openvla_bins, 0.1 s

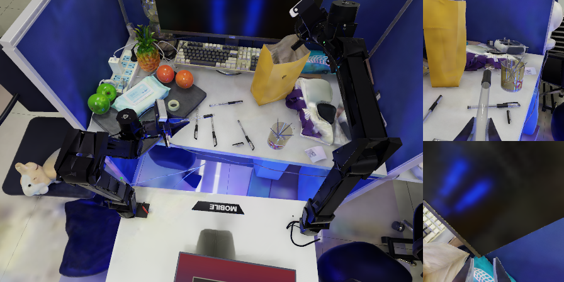R 297 -373 771, -10 -67 73, 72 -56 -42, 15. L -88 -68 849, 97 -21 13, 25 85 -47, 8. Camera 894, 1 -47 -88

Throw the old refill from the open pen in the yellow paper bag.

128 128 128 123 101 158 45 128 128 128 128 128 128 0
